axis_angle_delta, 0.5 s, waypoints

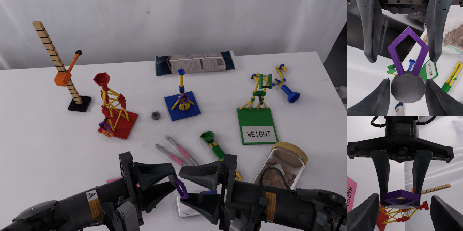R 176 -7 241, 32 94 -15, 43 -1 90, 53. L 198 28 224, 37 -91 -18, -44 0 -90, 33. Camera 3 5 707, 58 1 -82, -4 -100 -4

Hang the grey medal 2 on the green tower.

right position: -0.2 -0.1 -0.4; rotation: -0.76 0.64 -0.10 0.8; gripper: 3.5
left position: 0.2 0.1 0.4; rotation: -0.92 0.00 0.40 0.8; gripper: 2.7
